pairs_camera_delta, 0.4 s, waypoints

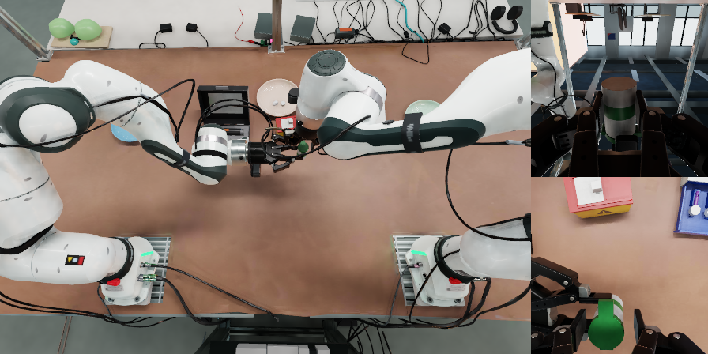R 124 -99 791, 3 33 94, 100 1 -3, 54. L 114 -82 821, 100 0 -4, 1 -94 33, 34. Camera 940, -3 -32 -95

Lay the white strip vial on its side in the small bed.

R: position x=-3 y=+0 z=-2 rotation rx=+0.1 ry=-0.4 rz=-0.1 grip=+1 | L: position x=-1 y=-2 z=+5 rotation rx=+0.3 ry=-0.7 rz=-0.2 grip=-34
